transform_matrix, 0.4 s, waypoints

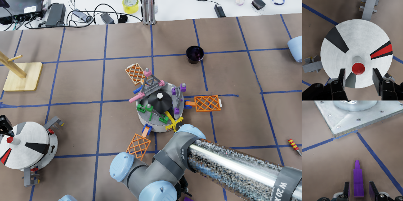R 139 -97 33, -31 -61 -73, -89 45 0, 34. L 351 504 182, 0 0 -100, -51 86 0, 46. Camera 171 -8 803, 42 2 -91, -4 -100 -4
right matrix: -0.331 -0.891 -0.311 0.139 -0.653 0.454 -0.606 -0.097 0.682 0.002 -0.732 0.033; gripper: 0.034
left matrix: -0.858 -0.514 0.001 0.351 -0.514 0.858 0.005 0.504 -0.004 0.003 -1.000 0.182; gripper: 0.046

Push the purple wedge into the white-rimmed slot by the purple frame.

right matrix: -0.332 -0.891 -0.312 0.136 -0.651 0.455 -0.608 -0.103 0.683 0.001 -0.730 0.019; gripper: 0.031
left matrix: -0.857 -0.515 0.001 0.351 -0.515 0.857 0.004 0.504 -0.003 0.003 -1.000 0.182
